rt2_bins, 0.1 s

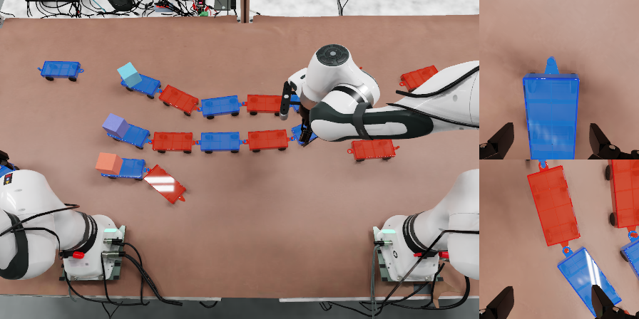R 335 -185 174, 0 0 -100, 98 -18 0, 89. L 201 877 77, -18 -13 -97, 63 -78 -1, 89. Camera -93 17 1041, 34 1 -94, 0 -100 -1

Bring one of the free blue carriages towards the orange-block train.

0 129 129 128 128 128 128 0 128 128 127 128 128 128 1
